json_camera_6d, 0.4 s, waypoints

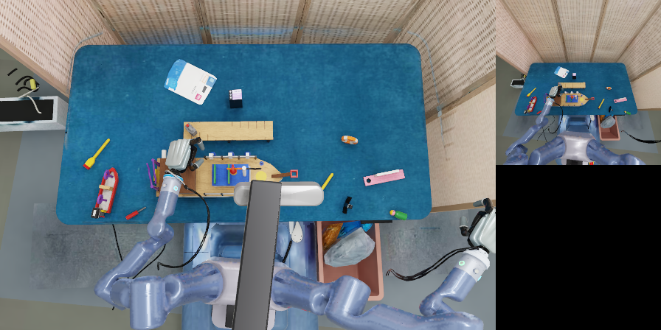R 613 133 1056, -21 -40 89, 59 -78 -21, 38, tips -34 81 132, -33 139 133, -28 83 92, -42 84 79, -72 98 93. L -157 -34 1293, 74 3 68, 1 -100 3, 27, tips 17 82 123, 14 132 126, 15 85 84, 29 85 71, 58 99 87. Camera 1422, 0 -17 -99
{"right": {"position": [0.613, 0.133, 1.056], "rotation": [-0.782, -0.480, -0.397, 0.587, -0.782, -0.211], "gripper": 0.038, "thumb": [-0.034, 0.081, 0.132], "index": [-0.033, 0.139, 0.133], "middle": [-0.028, 0.083, 0.092], "ring": [-0.042, 0.084, 0.079], "little": [-0.072, 0.098, 0.093]}, "left": {"position": [-0.157, -0.034, 1.293], "rotation": [-0.678, 0.020, 0.735, 0.008, -0.999, 0.035], "gripper": 0.027, "thumb": [0.017, 0.082, 0.123], "index": [0.014, 0.132, 0.126], "middle": [0.015, 0.085, 0.084], "ring": [0.029, 0.085, 0.071], "little": [0.058, 0.099, 0.087]}}

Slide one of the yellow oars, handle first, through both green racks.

{"right": {"position": [0.613, 0.133, 1.056], "rotation": [-0.782, -0.480, -0.397, 0.587, -0.782, -0.211], "gripper": 0.043, "thumb": [-0.034, 0.081, 0.131], "index": [-0.033, 0.139, 0.133], "middle": [-0.028, 0.083, 0.092], "ring": [-0.042, 0.084, 0.079], "little": [-0.072, 0.097, 0.093]}, "left": {"position": [-0.314, -0.028, 1.254], "rotation": [-0.816, 0.305, 0.491, -0.270, -0.952, 0.143], "gripper": 0.032, "thumb": [0.016, 0.082, 0.123], "index": [0.014, 0.131, 0.126], "middle": [0.015, 0.085, 0.084], "ring": [0.029, 0.085, 0.071], "little": [0.058, 0.099, 0.087]}}
